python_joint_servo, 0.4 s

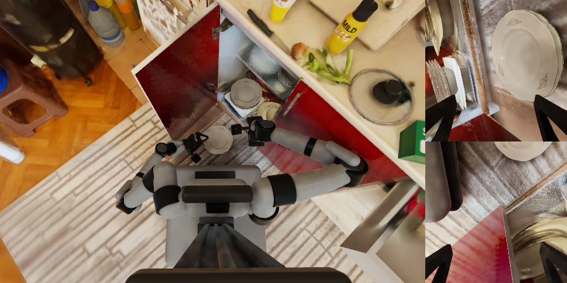R joints -73 73 -84 -139 6 54 -57, 305 -170 329, 0 0 -100, 100 4 0, 89. L joints 18 53 -15 -121 -72 -39 -14, 333 73 143, 35 -76 -56, -24 50 -83, 79. Camera -42 13 1354, 29 1 -96, 2 -100 0
right.servo_j([-1.278, 1.267, -1.458, -2.418, 0.097, 0.945, -0.989])
right.gripper.move(0.089)
left.servo_j([0.312, 0.920, -0.262, -2.113, -1.263, -0.679, -0.239])
left.gripper.move(0.079)

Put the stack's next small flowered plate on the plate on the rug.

finish()
